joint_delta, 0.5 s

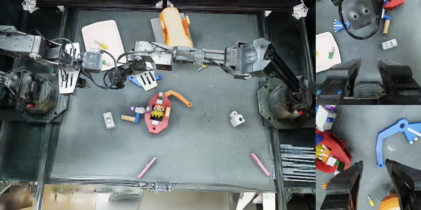R joints -7 42 -40 0 87 -31, 60 64 85, 0 -2 -100, 91 42 -1, 36. L joints -1 -39 38 1 69 -2, 4 243 202, 0 -33 -94, -100 -1 0, 27. Camera -284 22 937, 28 0 -96, 2 -100 1

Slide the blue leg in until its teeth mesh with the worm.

R487542468501486548501 L496511499500499501501
